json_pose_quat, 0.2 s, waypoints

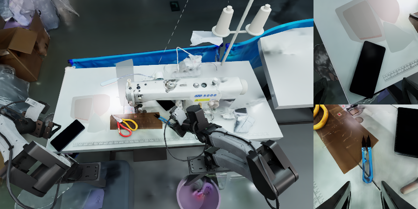R 203 -149 46, 48 58 -66, 76 -64 -2, 39. L 185 400 162, 48 -23 -84, -42 -91 1, 98. Camera -154 -46 851, 50 -3 -86, -7 -100 0
{"right": {"position": [0.203, -0.149, 0.046], "rotation": [0.181, -0.827, -0.381, -0.372], "gripper": 0.039}, "left": {"position": [0.185, 0.400, 0.162], "rotation": [0.065, 0.938, -0.207, 0.272], "gripper": 0.098}}

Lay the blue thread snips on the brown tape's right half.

{"right": {"position": [0.208, -0.145, 0.055], "rotation": [0.186, -0.816, -0.384, -0.391]}, "left": {"rotation": [0.065, 0.938, -0.207, 0.271]}}
